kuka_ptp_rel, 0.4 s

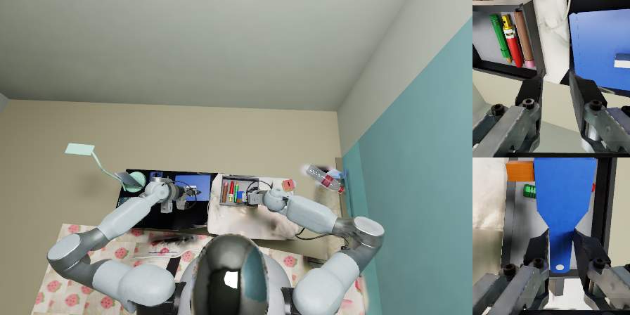R joints -4 44 -58 104 10 -36 -26, 447 -40 124, 32 40 -86, 93 5 37, 20. L joints 19 -21 36 -104 70 -40 18, 438 218 157, 29 -43 -86, 17 90 -40, 22. Camera 73 -12 1376, 43 3 -90, 5 -100 -1

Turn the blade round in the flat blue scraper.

R: PTP_REL {A1 16.33, A2 11.06, A3 -18.51, A4 -8.48, A5 -23.06, A6 16.85, A7 -17.00}
R: GRIP(0.0)
L: PTP_REL {A1 -17.95, A2 -3.77, A3 18.47, A4 14.44, A5 -13.74, A6 -5.90, A7 11.44}
L: GRIP(21.6)
